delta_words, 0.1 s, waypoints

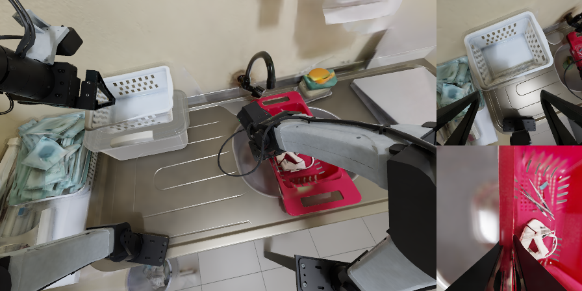R 140 534 273, 25 91 34, 93 -32 18, 12. L -287 250 260, 5 88 47, 99 2 -14, 98. Camera 716, -5 87 48, 100 6 0

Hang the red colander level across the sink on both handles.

R left 9 down 29 away 3 tipaway 2 tipleft 3 close 12 L right 0
